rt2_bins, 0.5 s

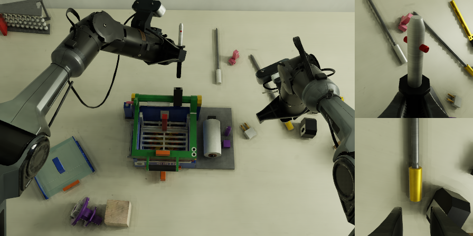R 373 -294 74, 7 -25 -97, 34 -90 26, 24. L 468 -20 173, 26 -69 -67, -51 -69 52, 14. Camera 3 2 849, 42 -3 -91, 0 -100 4

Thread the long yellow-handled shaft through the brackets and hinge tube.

0 129 120 99 128 127 130 191 128 128 128 128 128 128 255
